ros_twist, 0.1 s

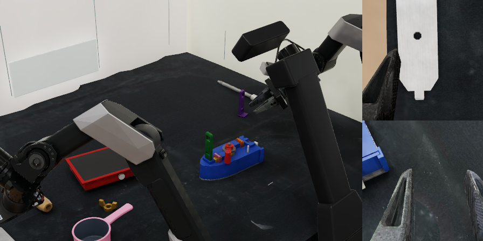R 377 -234 108, 48 69 -55, 84 -54 4, 43. L 436 515 86, 57 -2 -82, 2 -100 4, 70. Camera -491 881 843, 64 -60 -49, -68 -73 0

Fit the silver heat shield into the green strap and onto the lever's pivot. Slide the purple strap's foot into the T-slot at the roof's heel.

right_twist: {linear: {x: 0.056, y: -0.074, z: -0.011}, angular: {x: 0.05, y: -0.01, z: -0.56}}
right_gripper: {position: 0.044}
left_twist: {linear: {x: 0.087, y: 0.090, z: -0.078}, angular: {x: 0.17, y: -0.21, z: -0.05}}
left_gripper: {position: 0.069}
